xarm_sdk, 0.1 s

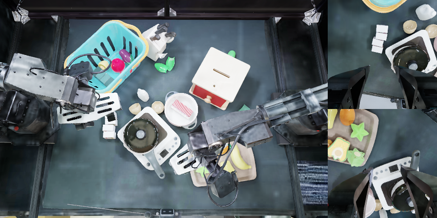R -157 -63 149, -20 8 -98, -48 86 17, 41. L -48 187 181, 0 -2 -100, 25 -97 2, 44. Camera -187 16 799, 27 -1 -96, 0 -100 1
right.set_servo_cartesian([-157.0, -62.5, 148.7, 170.2, -8.0, -149.8])
right.set_gripper_position(562)
left.set_servo_cartesian([-47.6, 187.4, 180.8, 179.0, 0.3, 14.6])
left.set_gripper_position(598)

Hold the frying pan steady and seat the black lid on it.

right.set_servo_cartesian([-155.0, -65.4, 148.7, 170.1, -8.0, -150.1])
right.set_gripper_position(575)
left.set_servo_cartesian([-41.8, 194.6, 179.7, 179.7, -0.1, 14.6])
left.set_gripper_position(610)
